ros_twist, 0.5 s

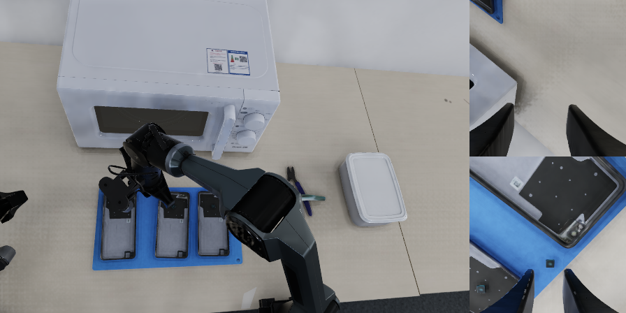R 300 -1 44, 0 0 -100, 79 62 0, 21. L 251 252 104, 60 -40 -69, -13 80 -58, 41. Camera -5 -10 867, 41 -22 -88, -8 -98 21

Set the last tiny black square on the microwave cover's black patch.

right_twist: {linear: {x: 0.000, y: 0.000, z: -0.031}, angular: {x: 0.00, y: 0.00, z: 0.00}}
right_gripper: {position: 0.021}
left_twist: {linear: {x: 0.000, y: 0.000, z: 0.000}, angular: {x: 0.00, y: 0.00, z: 0.00}}
left_gripper: {position: 0.042}
